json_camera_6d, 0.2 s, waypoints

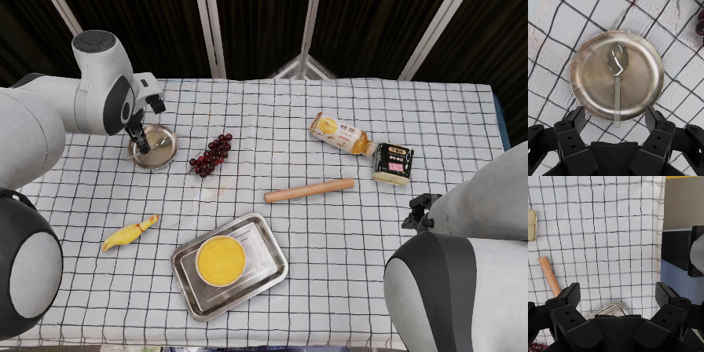R 237 125 544, 0 40 91, -7 91 -40, 85. L -325 -96 875, -11 42 90, 52 80 -30, 68. Camera 857, 1 -37 -93
{"right": {"position": [0.237, 0.125, 0.544], "rotation": [0.998, 0.063, -0.023, -0.067, 0.913, -0.403], "gripper": 0.085}, "left": {"position": [-0.325, -0.096, 0.875], "rotation": [0.846, -0.440, 0.302, 0.523, 0.796, -0.305], "gripper": 0.068}}

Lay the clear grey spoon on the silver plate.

{"right": {"position": [0.237, 0.125, 0.544], "rotation": [0.998, 0.063, -0.023, -0.067, 0.913, -0.403], "gripper": 0.085}, "left": {"position": [-0.323, -0.110, 0.832], "rotation": [0.850, -0.433, 0.300, 0.516, 0.800, -0.306], "gripper": 0.085}}
